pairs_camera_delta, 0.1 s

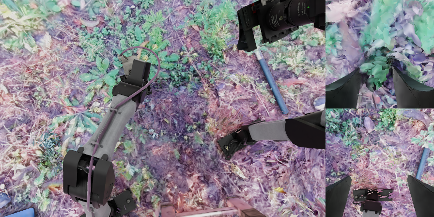R 255 -197 495, -20 -24 95, 90 -43 8, 87. L -102 -79 757, -14 -30 94, 95 -30 5, 46. Camera 940, -1 -17 -99

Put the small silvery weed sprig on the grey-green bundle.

R: position x=+0 y=+0 z=+0 rotation rx=+0.1 ry=+0.0 rz=+0.0 | L: position x=-2 y=+0 z=-1 rotation rx=-0.2 ry=-0.5 rz=+0.1 grip=-45
